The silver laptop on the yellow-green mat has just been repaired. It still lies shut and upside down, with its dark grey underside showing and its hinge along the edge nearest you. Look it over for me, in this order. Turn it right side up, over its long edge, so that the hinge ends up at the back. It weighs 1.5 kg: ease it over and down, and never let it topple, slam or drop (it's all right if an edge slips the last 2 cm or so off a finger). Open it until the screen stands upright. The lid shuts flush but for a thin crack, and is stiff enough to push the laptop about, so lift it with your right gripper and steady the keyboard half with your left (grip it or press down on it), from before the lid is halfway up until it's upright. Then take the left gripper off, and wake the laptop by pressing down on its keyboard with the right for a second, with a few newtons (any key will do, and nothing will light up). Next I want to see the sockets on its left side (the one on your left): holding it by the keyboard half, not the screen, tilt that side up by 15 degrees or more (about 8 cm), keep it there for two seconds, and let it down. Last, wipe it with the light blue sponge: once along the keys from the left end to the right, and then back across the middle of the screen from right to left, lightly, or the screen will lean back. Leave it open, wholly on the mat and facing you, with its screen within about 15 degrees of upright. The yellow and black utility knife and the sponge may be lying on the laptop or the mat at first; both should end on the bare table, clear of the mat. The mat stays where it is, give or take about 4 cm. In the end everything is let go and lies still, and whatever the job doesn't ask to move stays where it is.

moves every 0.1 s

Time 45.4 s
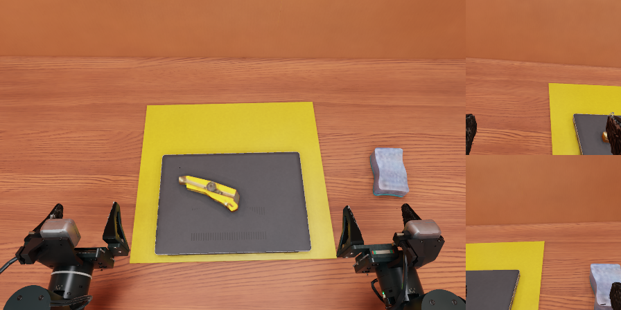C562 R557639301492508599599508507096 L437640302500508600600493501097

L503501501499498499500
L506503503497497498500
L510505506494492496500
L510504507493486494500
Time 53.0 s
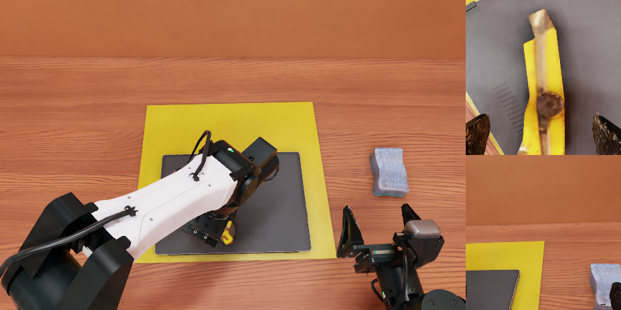C562 R557639301492508599599508507096 L484672307476596510542502591077

L497514502
L495520502
L493521501
L494521501
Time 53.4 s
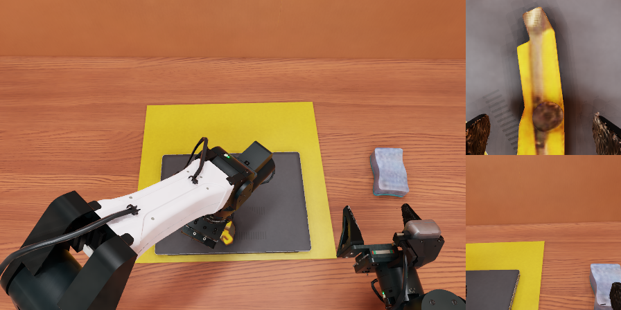C562 R557639301492508599599508507096 L484676308477597512542499591077

L495517501498500502493
L496514499497500502493
L496513498497500503479
L497513499497499503482
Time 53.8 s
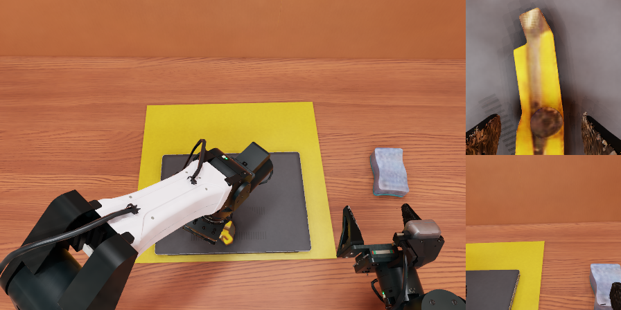C562 R557639301492508599599508507096 L484677308478597512542499591057

L497513499497499502474
L497512499497499502482
L497509499498499502483
L498505499499500501491
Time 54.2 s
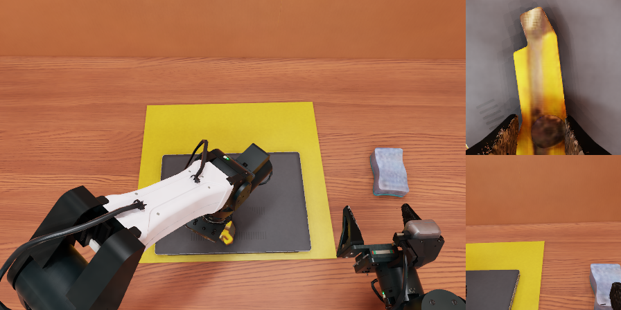C562 R557639301492508599599508507096 L483679308477597510542501591035

L499501500499500501491
L499498499499500501492
L499489500499500501492
L500482501
L502478504
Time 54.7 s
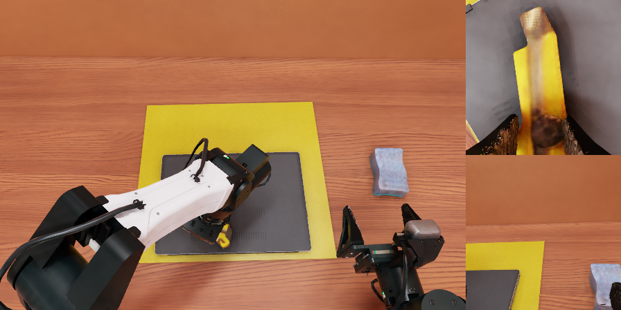C562 R557639301492508599599508507096 L481678306474596507542505591035

L506477508503500497490
L506480508504500497490
L506483507504500497490
L506484508504500497490
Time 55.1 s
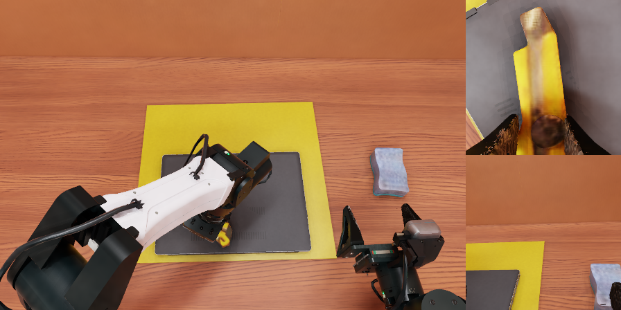C562 R557639301492508599599508507096 L481677306473596506542506591035

L506484508504500497490
L506484508504500497490
L506485507504500497490
L505487506504500497490
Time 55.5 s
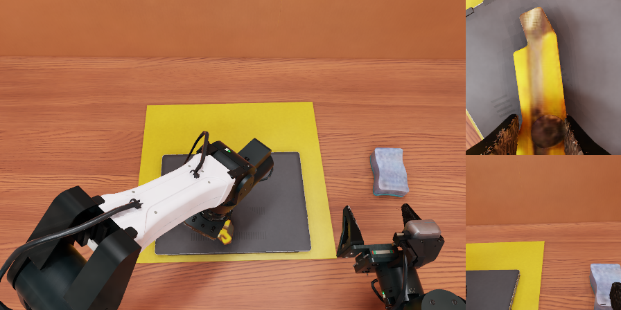C562 R557639301492508599599508507096 L482675307474596507542504591035

L503490504503500498490
L502492503503500498490
L501495501
hold
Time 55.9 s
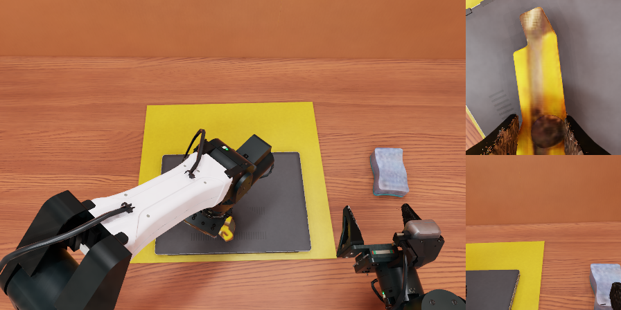C562 R557639301492508599599508507096 L483673308476597510542501591035

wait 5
L499501499
L499502499
hold
L499501499
L499501498
L499501499
hold
hold
hold
L494501499500502501490
R500499500 L489501500500504501490
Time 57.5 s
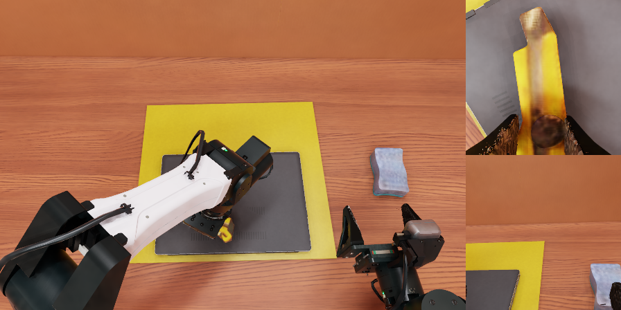C562 R557639301492508599599508507096 L482673307476597509542502591035

L477500500500509500490
L467498503500513500490
L458497503500517500490
L456498502500521501490
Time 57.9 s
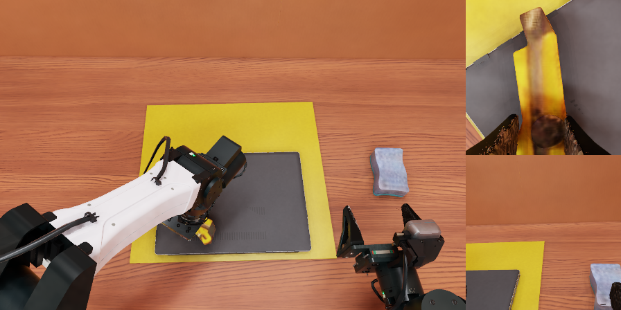C562 R557639301492508599599508507096 L472674308478597513551500586035

L461498501499521501490
L462499500498522502490
L461500501498523502490
L463500500498522501490
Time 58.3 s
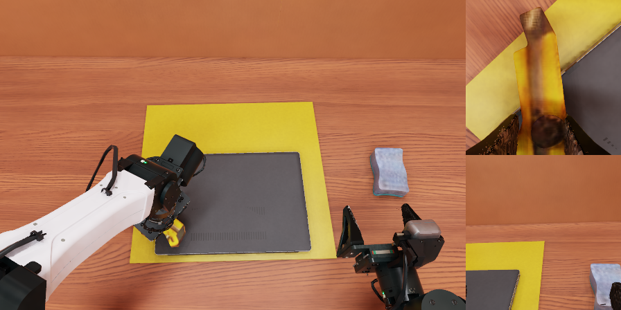C562 R557639301492508599599508507096 L458673308480597517566500576035

L463500500498523501490
L463500500498525500490
L467501500498523500490
L467501500498525499490
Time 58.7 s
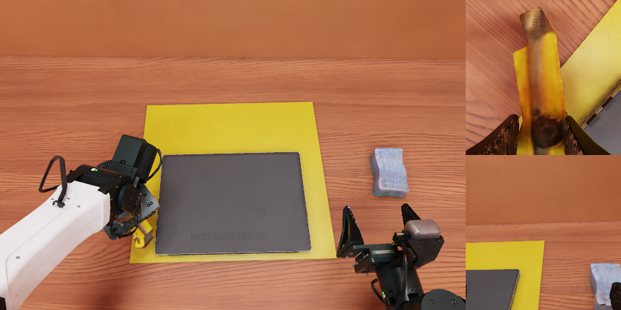C562 R557640301492508599599508507096 L444673308483596520578501563035

L466502500498526499490
R500498500 L468502499498524499490
L469502500498525499490
L468501501499526498490
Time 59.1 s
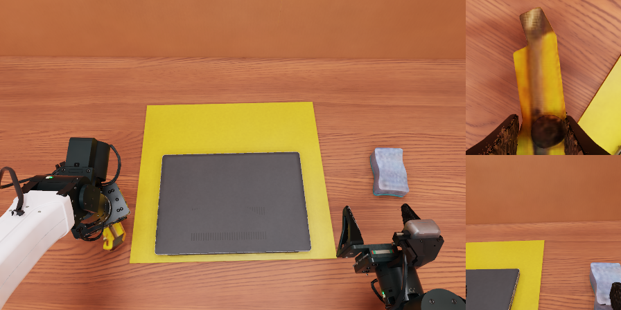C562 R557640301492508599599508507096 L431674308486597521588502547035

R500498500 L470501501499525498490
R500498500 L470502501499526498490
R500498500 L469504503500527498490
R500498500 L475504504501523497490
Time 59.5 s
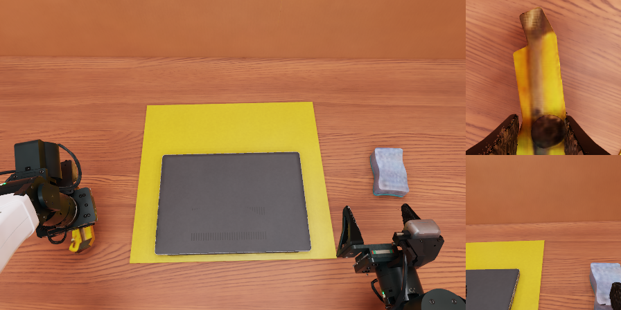C562 R557640301492508599599508507096 L418674308490597523595503530035

L478512505500522497490
L479518506500520497490
L482524506500515497490
L489525505500512497490
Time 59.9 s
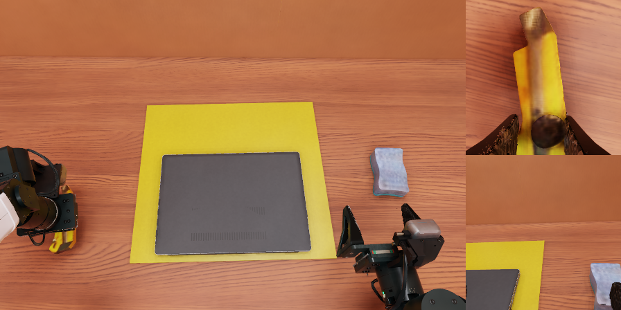C562 R557639301492508599599508507096 L409679309493597524599503516035

L497523503500508496490
L502521500499506495490
L504515500499504495514
L504511501499502495509
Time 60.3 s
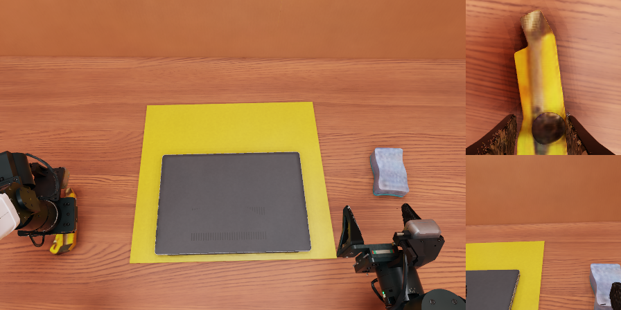C562 R557639301492508599599508507096 L408683309494597524599503511042

L504509501500501496527
L504509501500501496520
L504508500499501496521
L504507499499501495512
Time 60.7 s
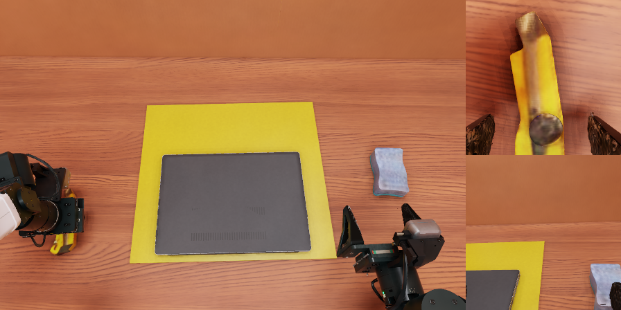C562 R557639301492508599599508507096 L408684309495597524599502511073

L503496499500501496506
L502485500
L502472502
L498459509505501501500
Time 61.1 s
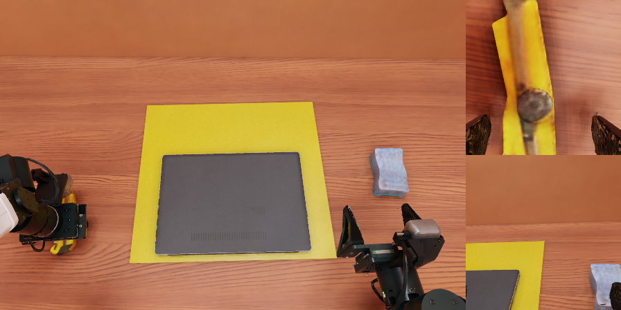C562 R557639301492508599599508507096 L411682305500598518599498510075

L497456515509504502500
L499462515511507502500
L504474514513512501500
L507482514514516500500
